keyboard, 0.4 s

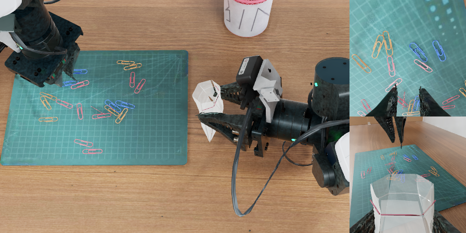R 36 646 389, -92 19 35, 36 3 93, 48. L -197 649 450, 6 99 10, 51 -12 85, 22. Camera 715, -3 87 50, 100 3 0

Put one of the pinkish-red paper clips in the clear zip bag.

R> x5 L> a2 f11 w3 q4 j1 x1
